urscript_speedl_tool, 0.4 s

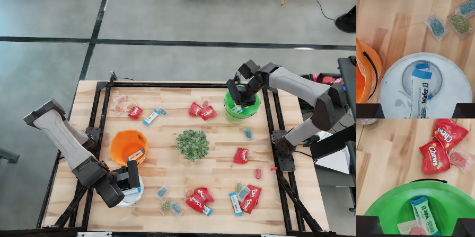R 299 933 498, -37 92 -11, -22 3 98, 30. L -250 900 122, 26 96 9, 21 3 -98, 26. Camera 1045, -1 91 41, 100 1 0

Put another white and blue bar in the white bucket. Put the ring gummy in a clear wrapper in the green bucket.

speedl(in_tool([-0.013, 0.025, 0.059, -0.07, 0.04, -0.03]), a=5) # right
rq_move(165) # right
speedl(in_tool([-0.031, -0.001, 0.094, 0.10, -0.07, -0.02]), a=5) # left
rq_move(180) # left
